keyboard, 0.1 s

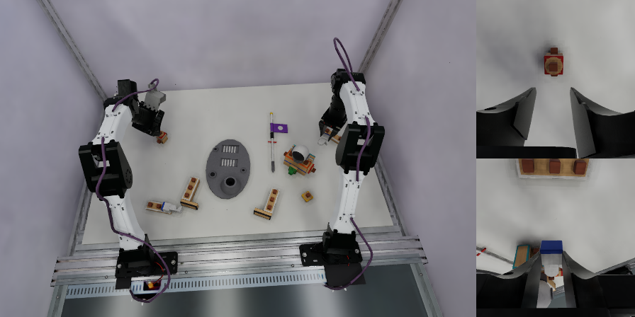R 331 874 614, 8 100 -2, 78 -7 -62, 30. L -339 875 642, 23 87 44, 87 1 -49, 49. Camera 974, -1 86 51, 100 1 0

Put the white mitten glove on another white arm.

R> d3 r1 q4 j1 x30
